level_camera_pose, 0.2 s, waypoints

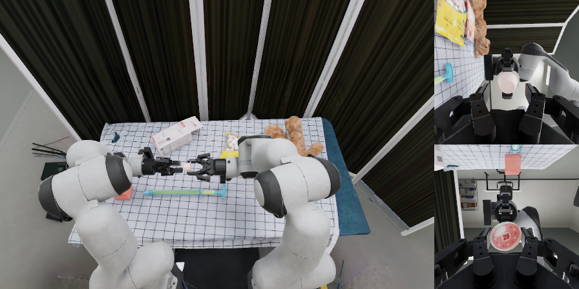R -119 979 532, -100 0 0, 0 0 -100, 46. L -173 979 533, 100 0 0, 0 -100 0, 56. Camera 1211, 0 83 56, 100 0 0
R470745383400500500500500400046 L457745383600500500500400500056

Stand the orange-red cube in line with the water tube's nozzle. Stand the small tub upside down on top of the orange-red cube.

R470745383400500500500500400006 L459744383600500500500400500057
